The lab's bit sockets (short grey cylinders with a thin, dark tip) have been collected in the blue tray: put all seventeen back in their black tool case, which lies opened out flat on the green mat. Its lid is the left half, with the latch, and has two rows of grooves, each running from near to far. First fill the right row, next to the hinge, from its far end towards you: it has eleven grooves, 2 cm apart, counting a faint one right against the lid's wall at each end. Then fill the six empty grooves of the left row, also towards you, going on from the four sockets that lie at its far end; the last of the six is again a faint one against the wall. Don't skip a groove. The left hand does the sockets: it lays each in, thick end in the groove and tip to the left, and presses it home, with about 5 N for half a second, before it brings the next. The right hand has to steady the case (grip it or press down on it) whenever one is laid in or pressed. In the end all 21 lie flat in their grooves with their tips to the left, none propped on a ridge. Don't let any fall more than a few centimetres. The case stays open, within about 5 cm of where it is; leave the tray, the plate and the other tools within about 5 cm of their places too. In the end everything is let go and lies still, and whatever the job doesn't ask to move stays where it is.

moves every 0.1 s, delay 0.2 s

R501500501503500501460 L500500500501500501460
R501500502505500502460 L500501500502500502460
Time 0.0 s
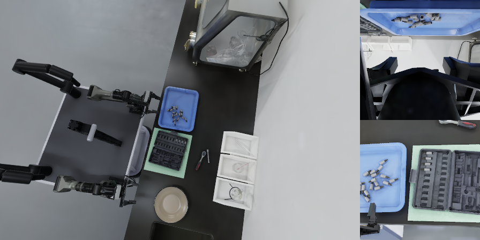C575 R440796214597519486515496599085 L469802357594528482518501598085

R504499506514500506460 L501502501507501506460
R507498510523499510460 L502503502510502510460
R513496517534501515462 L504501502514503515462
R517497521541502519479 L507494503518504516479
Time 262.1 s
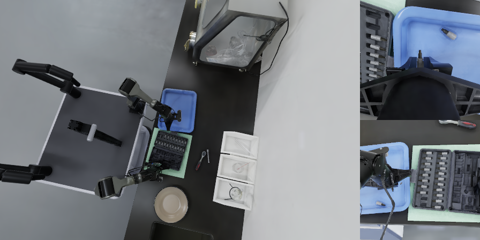C575 R470829262510594534599495484000 L486820331508600496508503600011

R496511499 L485494472504564494500
R496511499 L486496471504564494500
R496511499 L487499471504564495500
R496511499 L488504470504562497500
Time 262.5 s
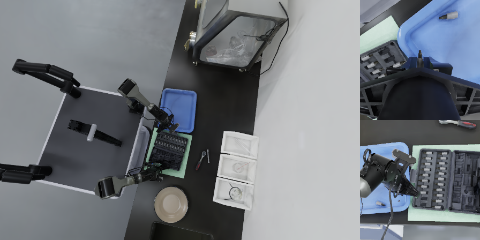C575 R470829262510594534599495484000 L480820322507600495577498564011

R496511499 L489509471505561498500
R496511499 L490510474504553499500
R496511499 L491509477503545499500
R496511499 L495504482501531499500
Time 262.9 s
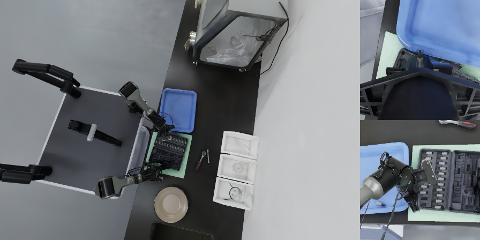C575 R470829262510594534599495484000 L476823315504600496600496509011

R496511499 L498501486500520499500
R496511499 L500498490499510499500
R496511499 L501496493498505498500
R496511499 L501495494498503498500
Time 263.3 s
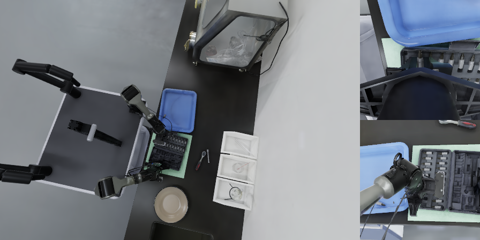C575 R470829262510594534599495484000 L473827311501600499597499474011

R496511499 L501495494498502498500
R496511499 L501495494498502498500
R496511499 L502495495498501498500
R496511499 L502495495
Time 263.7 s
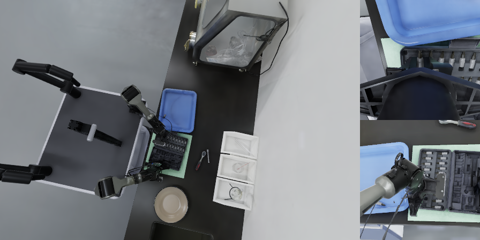C575 R470829262510594534599495484000 L473827311501600499596499473011

R496511499 L502495497
R496511499 L501496498
R496511499 L501497499
R496511499 L501497499
